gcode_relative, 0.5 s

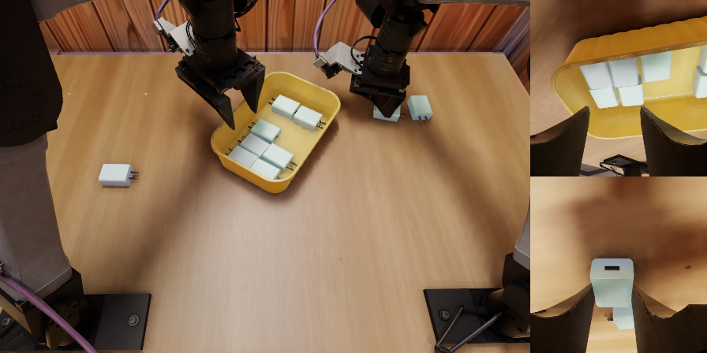R 393 -217 25, 1 1 -100, 97 -25 0, 34. L 307 74 103, 2 0 -100, 71 -70 2, 49. Camera -59 40 504, 51 -1 -86, -2 -100 1

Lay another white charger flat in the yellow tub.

T1 G91 G1 X4.4 Y13.9 Z73.7 A1.8 B-4.0 C-1.6 S21.6
T2 G91 G1 X-26.4 Y80.8 Z4.4 A2.5 B1.3 C-45.8 S49.4
